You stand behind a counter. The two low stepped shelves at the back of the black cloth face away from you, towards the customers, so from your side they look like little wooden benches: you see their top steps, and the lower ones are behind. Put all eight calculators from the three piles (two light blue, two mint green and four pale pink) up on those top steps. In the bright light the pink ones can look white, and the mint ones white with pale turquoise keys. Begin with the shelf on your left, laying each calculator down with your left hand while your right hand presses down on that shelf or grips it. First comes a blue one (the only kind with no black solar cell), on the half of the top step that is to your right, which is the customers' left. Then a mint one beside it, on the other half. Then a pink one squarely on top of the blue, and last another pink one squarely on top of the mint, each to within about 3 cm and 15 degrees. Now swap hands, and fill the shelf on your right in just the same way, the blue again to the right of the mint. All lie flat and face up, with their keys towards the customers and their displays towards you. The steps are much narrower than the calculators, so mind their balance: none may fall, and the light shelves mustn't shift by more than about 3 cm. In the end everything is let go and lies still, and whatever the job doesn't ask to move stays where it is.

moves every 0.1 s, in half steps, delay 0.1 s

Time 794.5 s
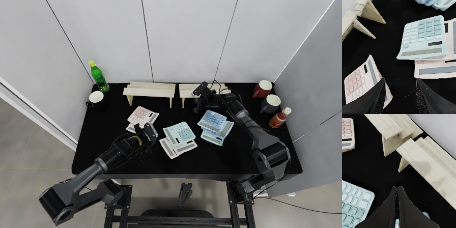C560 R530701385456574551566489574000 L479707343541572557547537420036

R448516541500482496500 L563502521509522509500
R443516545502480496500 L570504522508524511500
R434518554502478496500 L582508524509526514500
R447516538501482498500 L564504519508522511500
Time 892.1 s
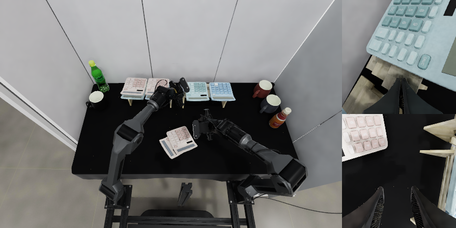C560 R537715356472580553485442580033 L516715409542573553542536417000

R477522452505494503500 L496526495494500504500
R475526444505492503500 L498526495494500504500
R470534431504490502500 L497526496494500504500
R471536429504488502500 L496526495494500504500
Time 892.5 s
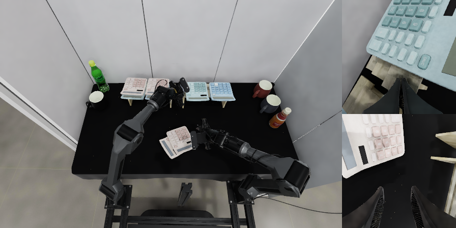C560 R534720346471580553481441578033 L516715409542573553542536417000

R474534437503488504500 L496526494494500504500
R476530445503490504500 L496526495494500504500
R478522455503492504500 L496526494494500504500
R481518463502492505500 L498526495494500504500
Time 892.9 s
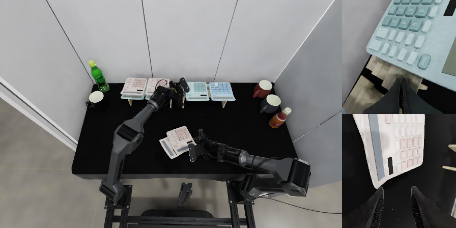C560 R531726337469579553477440577033 L516715409542573553542536417000

R484514469502492505500 L496526495494500504500
R487512473500492504500 L496526494494500504500
R487508478501494503500 L496526495494500504500
R488506480501494503500 L498526495494500504500
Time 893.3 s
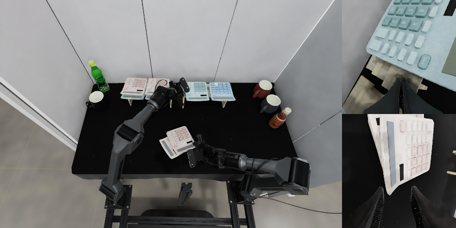C560 R530728333467579552476440576033 L516715409542573553542536417000

R488508480501496503500 L497526496494500504500
R489510481501496503500 L496526495494500504500
R491510482 L496526494494500504500
R493508487 L496526494494500504500
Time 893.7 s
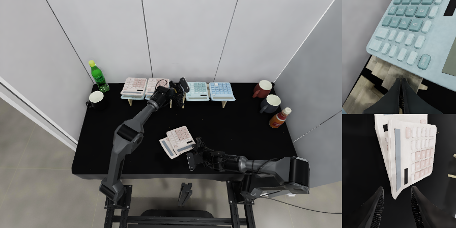C560 R529729331466578552475439575033 L516715409542573553542536417000

R494506490 L498526495494500504500
R494504495 L498526495494500504500
R496504495 L496526494494500504500
R496504495 L496526494494500504500
